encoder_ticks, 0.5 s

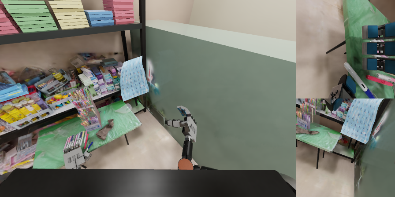R joints 114 -99 11 60 -66 -94 -23, 532 -169 320, 40 72 -57, -63 66 40, 140, tips -102 -33 150, -162 -198 129, -134 -218 126, -104 -235 124. L joints -86 -88 -91 7 -35 94 -165, 398 523 25, 6 33 -94, 38 87 33, 28, tips -100 68 134, -95 108 132, -67 121 128, -39 133 121. Torso joints 452. Base. Camera 127 -2 905, 73 0 -69, 0 -100 1
3342,924,2168,2729,1295,978,1785,140,-102,-33,150,-162,-198,129,-134,-218,126,-104,-235,124,1066,1049,1011,2130,1648,3120,175,28,-100,68,134,-95,108,132,-67,121,128,-39,133,121,452,0,0,2048

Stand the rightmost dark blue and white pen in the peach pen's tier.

3343,925,2169,2734,1295,977,1780,142,-102,-34,150,-162,-198,129,-134,-218,126,-104,-235,124,1107,1030,825,2185,1828,3102,165,28,-100,69,134,-95,108,131,-67,121,128,-39,133,121,449,0,0,2048
